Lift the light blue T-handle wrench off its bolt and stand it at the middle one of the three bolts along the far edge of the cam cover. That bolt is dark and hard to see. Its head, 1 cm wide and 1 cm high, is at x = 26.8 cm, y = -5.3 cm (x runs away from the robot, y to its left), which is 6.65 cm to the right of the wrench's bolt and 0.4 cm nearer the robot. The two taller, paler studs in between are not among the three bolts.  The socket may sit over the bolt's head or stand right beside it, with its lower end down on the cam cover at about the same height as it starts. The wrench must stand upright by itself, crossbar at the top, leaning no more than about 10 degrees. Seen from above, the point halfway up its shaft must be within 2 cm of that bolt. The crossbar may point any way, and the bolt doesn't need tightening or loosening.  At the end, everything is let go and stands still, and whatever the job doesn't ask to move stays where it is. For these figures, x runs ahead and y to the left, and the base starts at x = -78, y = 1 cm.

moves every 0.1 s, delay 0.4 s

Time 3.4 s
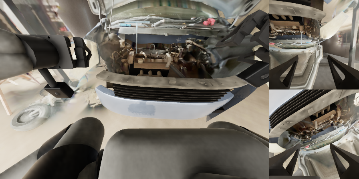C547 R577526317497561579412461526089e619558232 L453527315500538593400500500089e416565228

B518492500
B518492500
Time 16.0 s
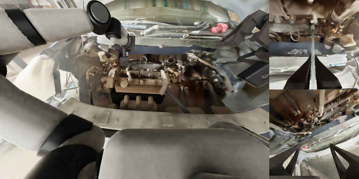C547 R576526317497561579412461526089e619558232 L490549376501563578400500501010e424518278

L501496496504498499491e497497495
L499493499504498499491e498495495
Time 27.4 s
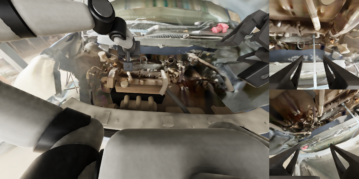C547 R576526317497561579412461526089e619558232 L494552359501575566400500501059e423511273

L498499499e498505500
L498502499
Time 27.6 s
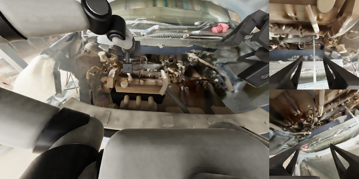C547 R576526317497561579412461526089e619558232 L494551357501575566400500501059e422511271

L497503500
L497503500
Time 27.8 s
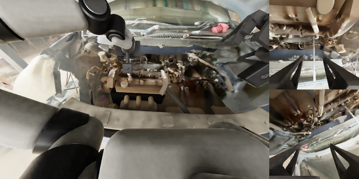C547 R576526317497561579412461526089e619558232 L494550356501574567400500501059e422512271

L497503500
L497503500
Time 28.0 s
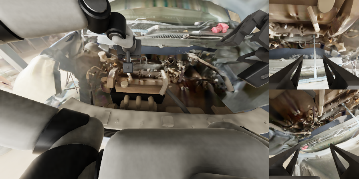C547 R576526317497561579412461526089e619558232 L494549356501574567400500501059e422512271

L497502500
L497502500
L497502499
L498502499
L498502499
L498503499
L498503499
L498502499
L498502499
L498502499
L498502499
L498502499
L499502499
L499502500
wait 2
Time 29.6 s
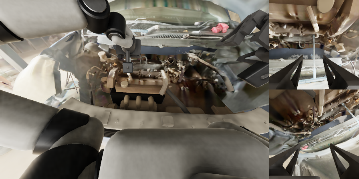C547 R576526317497561579412461526089e619558232 L494549356501574567400500501059e422512271

hold
hold
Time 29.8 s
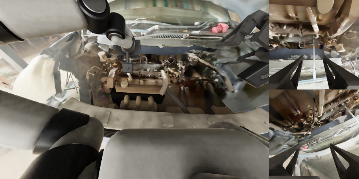C547 R576526317497561579412461526089e619558232 L494549356501575567400500501059e422512271

done
